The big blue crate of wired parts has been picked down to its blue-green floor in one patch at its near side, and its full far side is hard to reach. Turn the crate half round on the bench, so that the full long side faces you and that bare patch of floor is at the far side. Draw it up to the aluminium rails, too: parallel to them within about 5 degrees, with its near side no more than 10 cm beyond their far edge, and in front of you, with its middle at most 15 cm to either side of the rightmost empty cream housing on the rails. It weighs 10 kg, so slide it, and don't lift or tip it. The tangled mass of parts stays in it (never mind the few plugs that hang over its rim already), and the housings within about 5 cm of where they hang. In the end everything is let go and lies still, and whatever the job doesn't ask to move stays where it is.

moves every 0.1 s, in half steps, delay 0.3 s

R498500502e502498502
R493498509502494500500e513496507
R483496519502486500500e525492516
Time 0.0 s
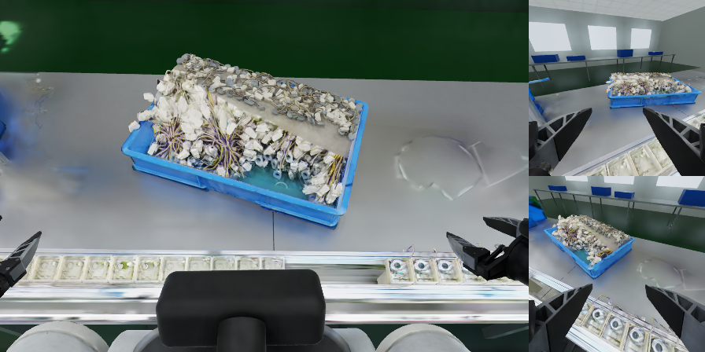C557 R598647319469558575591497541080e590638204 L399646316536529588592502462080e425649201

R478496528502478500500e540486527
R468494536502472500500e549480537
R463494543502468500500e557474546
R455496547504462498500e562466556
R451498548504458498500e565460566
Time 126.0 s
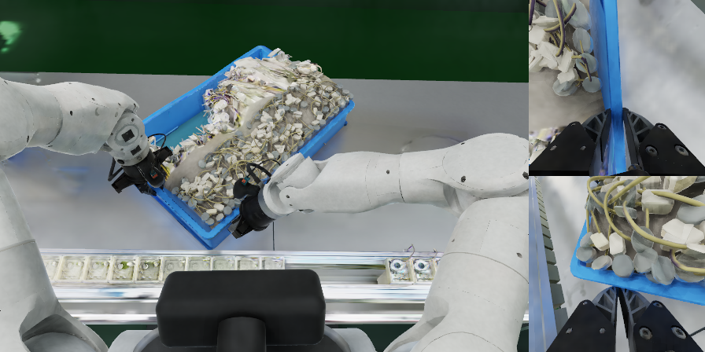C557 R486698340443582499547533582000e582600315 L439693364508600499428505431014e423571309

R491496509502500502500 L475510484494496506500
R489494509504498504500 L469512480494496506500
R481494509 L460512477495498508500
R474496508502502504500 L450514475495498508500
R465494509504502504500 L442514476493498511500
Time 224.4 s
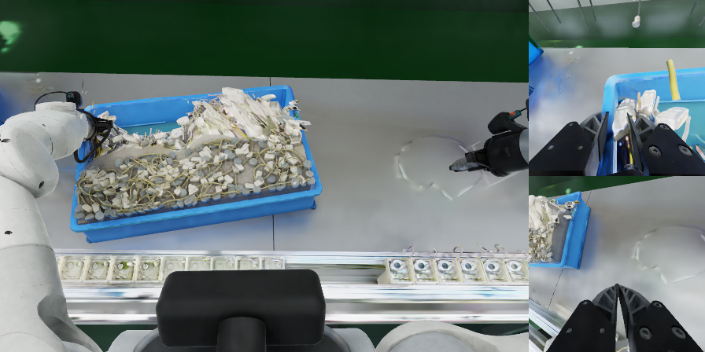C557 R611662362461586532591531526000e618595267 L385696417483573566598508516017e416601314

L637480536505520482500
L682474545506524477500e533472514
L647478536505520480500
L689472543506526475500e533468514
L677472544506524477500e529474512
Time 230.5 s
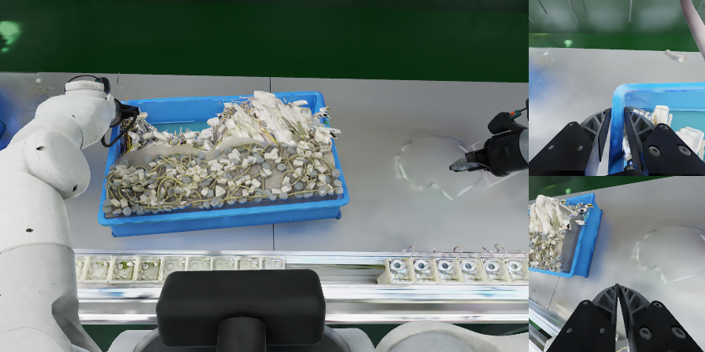C557 R611662362461586532591531526000e618595267 L404694425490578562599504511017e424607318

L698490520500524476500e539474513
L676488520500522476500e533480510
L694488520500524478500e537472513
L682486519502522478500e533476512
L682486521502522478500e535476512
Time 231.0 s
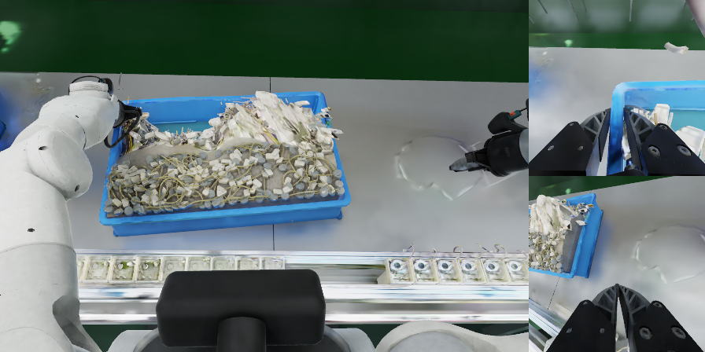C557 R611662362461586532591531526000e618595267 L405695425489578562599505511016e425607318

L702484522503522484500e543462515
L649486514501518482500
L700482520503522480500e539464513
L676482520502522478500e531474510
L696482520503522480500e537464513
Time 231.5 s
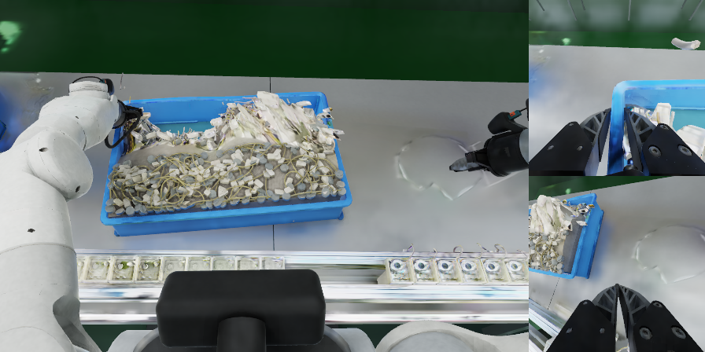C557 R611662362461586532591531526000e618595267 L407696425490578562599504511017e425607318

L500500500500500500500
L500500500500500500500
L548492503
L536492503
L524494502e502492500
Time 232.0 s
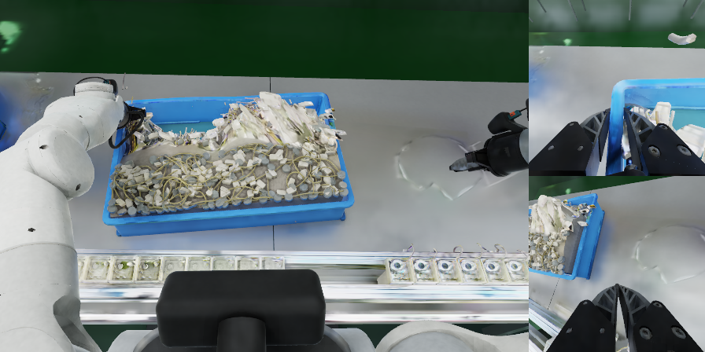C557 R611662362461586532591531526000e618595267 L406696425489578561599505511016e426606318

L524496504
L524496504
L525496506
L525498506
L513492509502504496500
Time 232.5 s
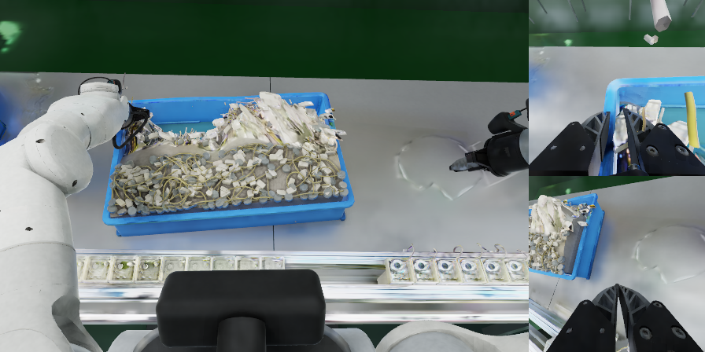C557 R611662362461586532591531526000e618595267 L408695424488578561599506511015e426604318

L505488510502504494500
L499484512504504494500
L493484511
L486488507
L486490505502502498500
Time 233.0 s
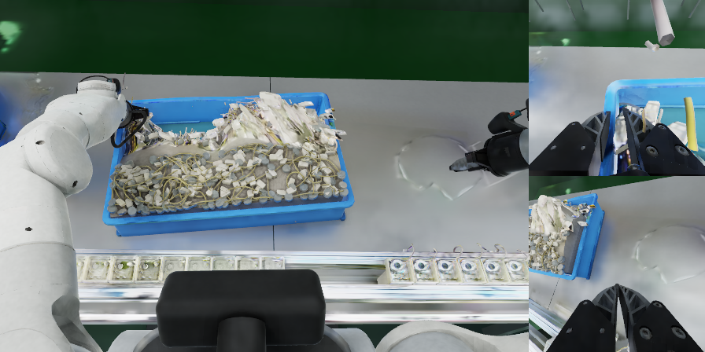C557 R611662362461586532591531526000e618595267 L408694426492578562599503510014e425605318

L494492502
L516500503502502496500
L532502504502504494500
L532500504502506494500
L536502503503506492500
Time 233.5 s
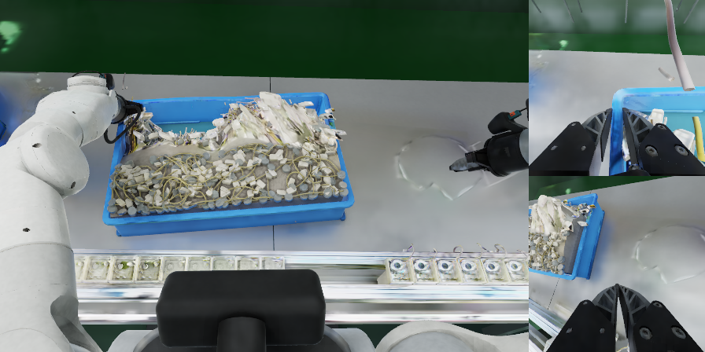C557 R611662362461586532591531526000e618595267 L406692427493577563600501509014e424605318

L540500505503506490500
L553500506501508490500
L565502507501508490500
L569502507501508490500
L579502508499510490500
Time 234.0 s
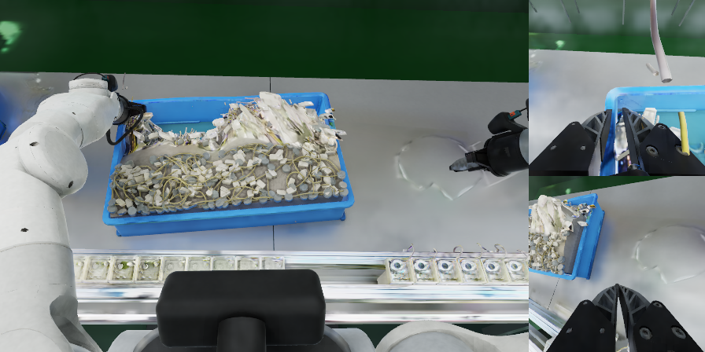C557 R611662362461586532591531526000e618595267 L409692427496577564600499507015e424605318

L591504510499512490500
L597504509499512488500
L605504509499512486500
L607506509499514486500
L643504510499516484500e533490512
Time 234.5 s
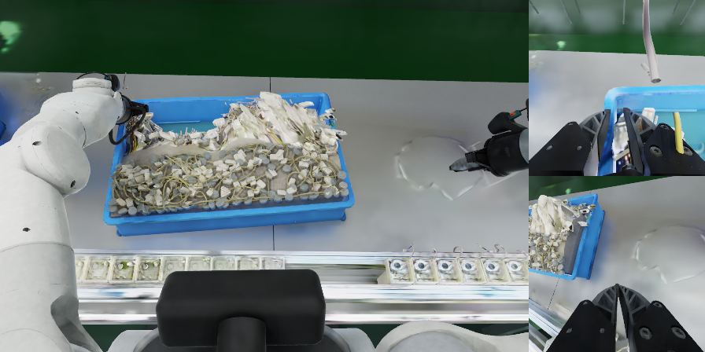C557 R611662362461586532591531526000e618595267 L410692427495577564600501507019e425605318

L647504510499518482500e533490510
L633502509499516484500
L681502513499522480500e541484513
L631500507501518482500
L681500513500522478500e539484513
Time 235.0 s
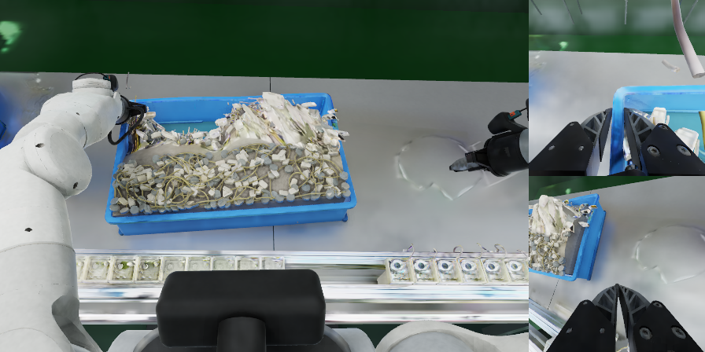C557 R611662362461586532591531526000e618595267 L411693427493577564600503508017e425605318

L661498511501520480500e533488510
L665500510499520482500e537484511
L645498508499516486500
L681498509499520480500e537478511
L643496508501518484500
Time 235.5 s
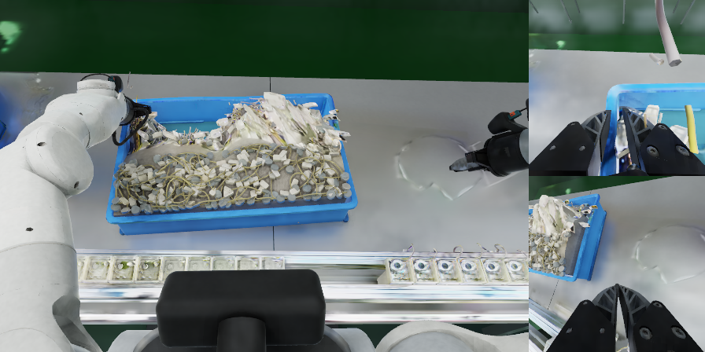C557 R611662362461586532591531526000e618595267 L409694427493577564600502508017e426605318

L691494511501522480500e539474513
L669492510500522478500e533480510
L653492505499518484500
L695486510498524478500e539472511
L677484512500522476500e533478510
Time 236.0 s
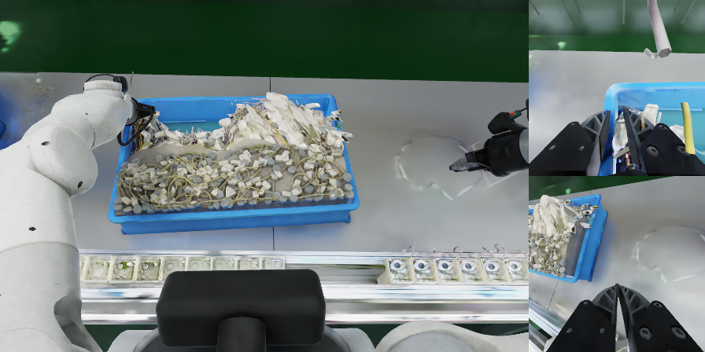C557 R611662362461586532591531526000e618595267 L412694427493577564600503508016e427605319

L677484514502522474500e533478510
L691482513500524476500e537472511
L681482513502522478500e535476510
L647486510501518482500
L693480512502522478500e537470511
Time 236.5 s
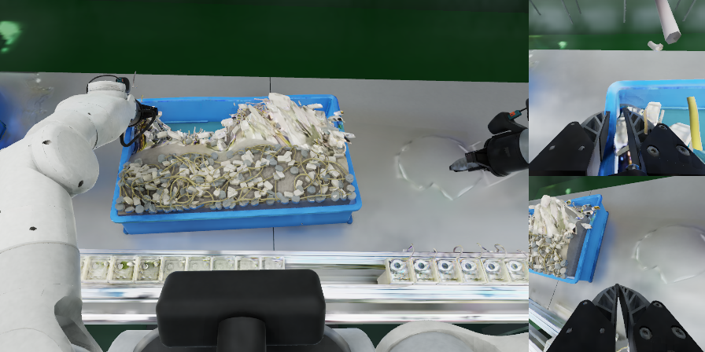C557 R611662362461586532591531526000e618595267 L415695427492577563600504508016e428605319

L677480514502522476500e533476510
L647484510501520480500
L693476512502524476500e537468509
L675474514502522478500e531474508
L643478512503518480500
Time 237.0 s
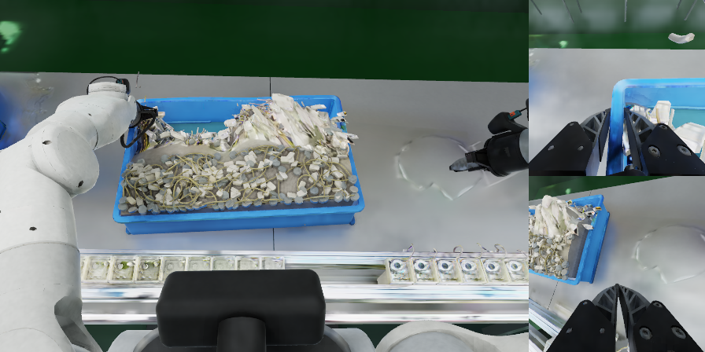C557 R611662362461586532591531526000e618595267 L418696426492578562600504507018e428605319

L688472515504522478500e535470510
L500500500500500500500
L500500500500500500500
L550486502502504496500
L528488500
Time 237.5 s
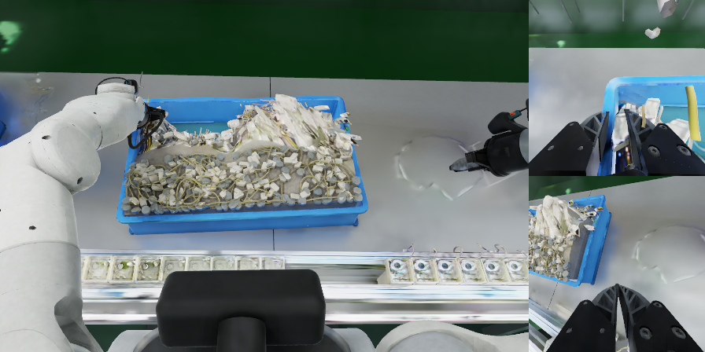C557 R611662362461586532591531526000e618595267 L418696426492578562600503508017e429603319

L508490499
L508490501e496492498
L504496502
L508498501
L508498501
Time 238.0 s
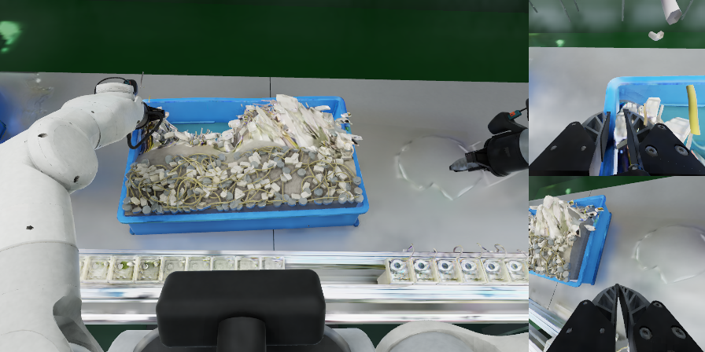C557 R611662362461586532591531526000e618595267 L419695425493578562600503507014e428603319

L506498502
L506498502
L506498502
L504498502
hold
L489482517
L478466530502502498500
L496476524504502496500
L521500507502504496500
L528508498
L528508498500504496500
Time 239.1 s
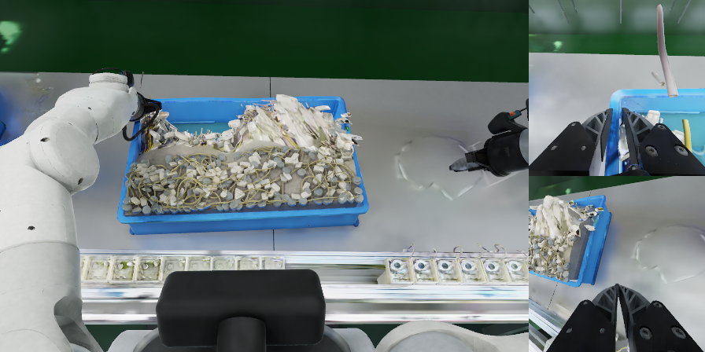C557 R611662362461586532591531526000e618595267 L418691429496577564600501506014e428604319

L538508499499506492500
L552510498499506490500
L564512500497508490500
L566512499497508490500
L576512501497510490500
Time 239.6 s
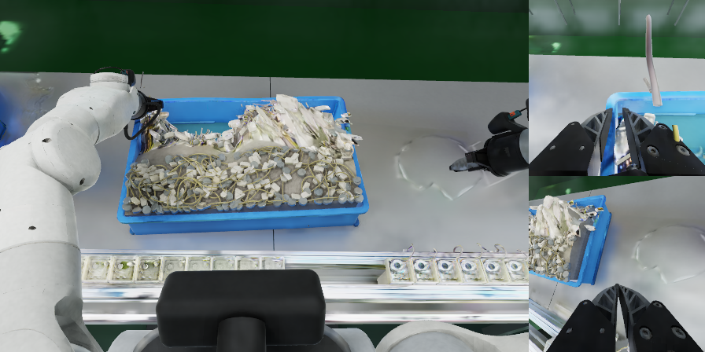C557 R611662362461586532591531526000e618595267 L420691430497576564600500505016e429604319

L588514500497512488500
L594514499497512488500
L620518502497514486500e533506508
L612516500497514486500
L647520504497518482500e539508509
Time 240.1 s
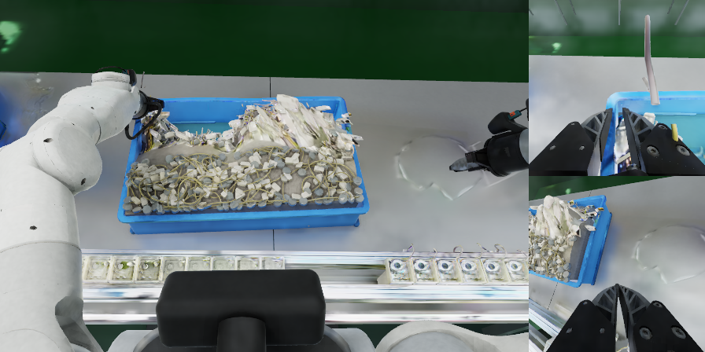C557 R611662362461586532591531526000e618595267 L420690430496577564600501505016e429604319

L640522498497518482500e535508510
L620520498497514484500
L668526500497520480500e545508511
L628522495497516484500
L684532497494522478500e547508511
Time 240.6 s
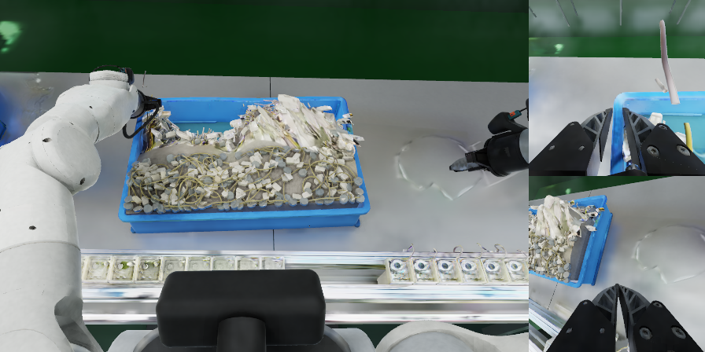C557 R611662362461586532591531526000e618595267 L422690431495576564600503505017e430604320

L618526492495514488500
L494504498
L506500500500500500500
L516502499
L520500501
